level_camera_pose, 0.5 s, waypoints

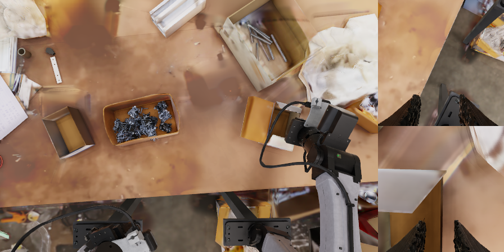R 331 774 32, 8 93 36, 97 1 -24, 27. L -111 647 -219, 41 89 21, 45 0 -89, 36. Camera 857, 3 100 4, 100 -3 0
R583693258508593536597501476027 L472662195541589521545500411036

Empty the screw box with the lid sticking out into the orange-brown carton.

R576671254510591540597500476028
